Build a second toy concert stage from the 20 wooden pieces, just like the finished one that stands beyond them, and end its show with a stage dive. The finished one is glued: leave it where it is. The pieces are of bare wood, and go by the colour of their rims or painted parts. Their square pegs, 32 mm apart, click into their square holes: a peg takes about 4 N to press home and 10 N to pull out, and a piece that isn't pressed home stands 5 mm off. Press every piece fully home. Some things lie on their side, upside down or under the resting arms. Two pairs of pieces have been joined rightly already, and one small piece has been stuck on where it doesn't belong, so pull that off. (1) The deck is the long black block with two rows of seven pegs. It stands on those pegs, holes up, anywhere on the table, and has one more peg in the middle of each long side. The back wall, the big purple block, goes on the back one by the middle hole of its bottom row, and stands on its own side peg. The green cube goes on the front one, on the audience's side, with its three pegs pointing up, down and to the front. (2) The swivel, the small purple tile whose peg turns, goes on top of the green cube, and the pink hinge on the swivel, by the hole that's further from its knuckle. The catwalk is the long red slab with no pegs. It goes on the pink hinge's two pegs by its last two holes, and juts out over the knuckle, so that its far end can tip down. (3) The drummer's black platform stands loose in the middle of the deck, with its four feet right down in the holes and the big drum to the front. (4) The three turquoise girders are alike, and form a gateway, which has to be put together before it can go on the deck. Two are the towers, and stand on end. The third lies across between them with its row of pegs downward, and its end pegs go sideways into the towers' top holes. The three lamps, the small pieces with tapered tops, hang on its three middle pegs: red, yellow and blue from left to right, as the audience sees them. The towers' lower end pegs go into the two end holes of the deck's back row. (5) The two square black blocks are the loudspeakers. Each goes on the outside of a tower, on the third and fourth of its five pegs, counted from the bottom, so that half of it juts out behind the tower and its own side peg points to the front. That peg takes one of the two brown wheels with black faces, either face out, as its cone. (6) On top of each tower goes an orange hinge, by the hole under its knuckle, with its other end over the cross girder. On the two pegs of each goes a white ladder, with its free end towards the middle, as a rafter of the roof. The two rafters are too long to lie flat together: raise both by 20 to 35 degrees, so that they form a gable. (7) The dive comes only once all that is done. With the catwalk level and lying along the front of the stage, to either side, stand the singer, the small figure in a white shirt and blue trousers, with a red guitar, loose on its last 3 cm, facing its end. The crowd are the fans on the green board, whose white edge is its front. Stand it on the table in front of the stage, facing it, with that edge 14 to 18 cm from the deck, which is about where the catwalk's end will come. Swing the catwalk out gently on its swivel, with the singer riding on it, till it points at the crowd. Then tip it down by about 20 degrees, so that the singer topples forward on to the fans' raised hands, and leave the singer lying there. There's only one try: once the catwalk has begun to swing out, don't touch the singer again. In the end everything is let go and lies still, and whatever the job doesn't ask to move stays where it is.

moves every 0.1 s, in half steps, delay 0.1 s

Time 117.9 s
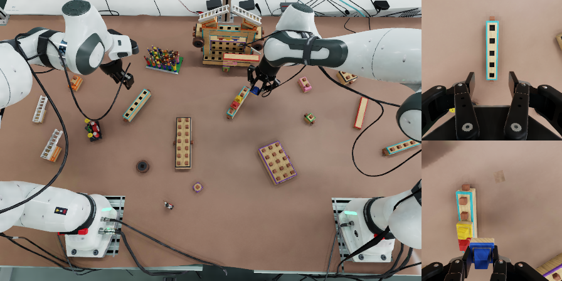C571 R536731386474594478586512450031e612612311 L410712381500600499585499448050e383591277

R452606534492502496490
R474592516492500496490
R486572508494500496490
R488552506
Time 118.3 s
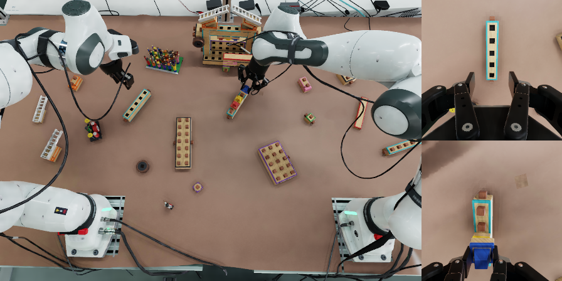C571 R529740391474594477585511448031e607621318 L410712381500600499585499448050e383591277

R490542504
R490540502
R492544500
R494544498
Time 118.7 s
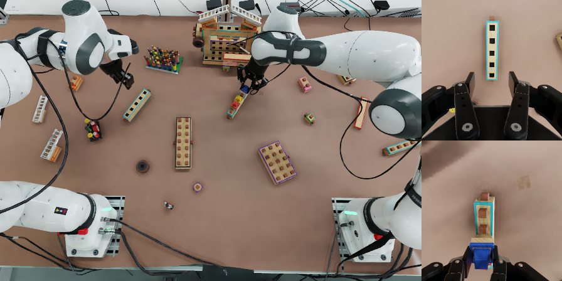C571 R529740391474594477585511448031e606622319 L410712381500600500585499448050e383591277

R494540498
R498528500
R500512502
R504498504
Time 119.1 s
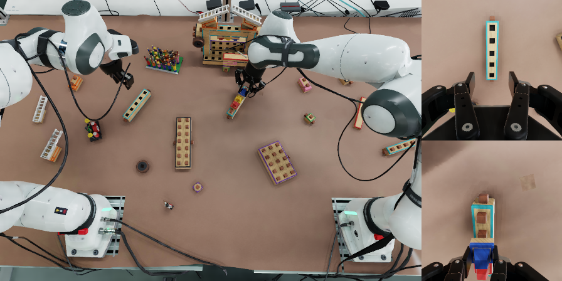C571 R527745391475594475585509448031e605626321 L410712381500600500585499448050e383591277

R506490502
R506490500
R506494496
R506496494
